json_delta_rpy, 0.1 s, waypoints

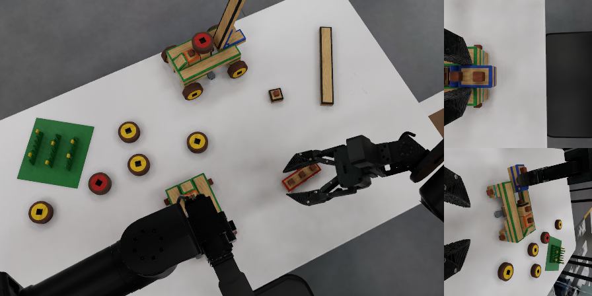R 352 -225 114, 28 77 -57, 94 -34 1, 47. L 311 -29 88, 0 -1 -100, 1 100 -1, 31. Camera 221 -8 1004, 28 -13 -95, -43 -90 0

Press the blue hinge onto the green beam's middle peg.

{"right": {"position": {"x": -0.4, "y": -0.2, "z": -0.3}, "rotation": {"roll": -0.2, "pitch": 0.0, "yaw": 0.7}, "grip": 0.50}, "left": {"position": {"x": 1.2, "y": 0.2, "z": -3.4}, "rotation": {"roll": 0.0, "pitch": 0.5, "yaw": 0.1}, "grip": 0.00}}
